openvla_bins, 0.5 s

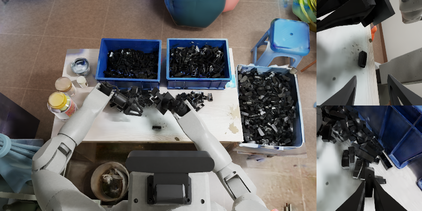R -10 -26 1311, -54 -18 82, 59 -78 22, 13. L -92 36 1262, 83 54 13, -10 37 -92, 45. Camera 1268, -2 -38 -92

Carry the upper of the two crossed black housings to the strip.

147 160 110 187 134 74 0 155 125 133 128 129 129 130
